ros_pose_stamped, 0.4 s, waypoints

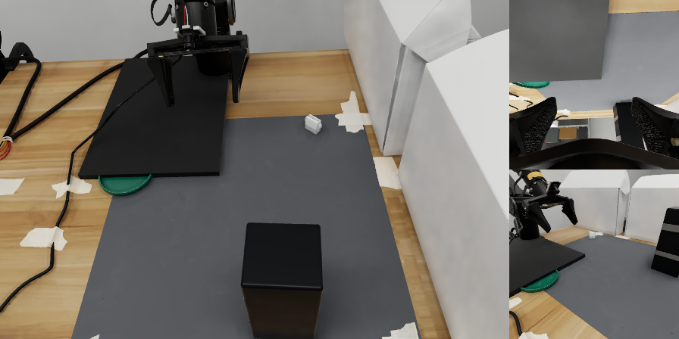R 197 9 95, 67 3 -74, 0 100 4, 92. Camera 628 121 447, -63 -7 -77, -2 100 -7
pose: {position: {x: 0.1969, y: 0.0092, z: 0.0951}, orientation: {x: 0.007, y: 0.933, z: 0.020, w: 0.359}}
gripper: {position: 0.0917}

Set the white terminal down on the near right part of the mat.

pose: {position: {x: 0.1886, y: 0.0752, z: 0.0833}, orientation: {x: 0.134, y: 0.967, z: 0.118, w: 0.182}}
gripper: {position: 0.0705}
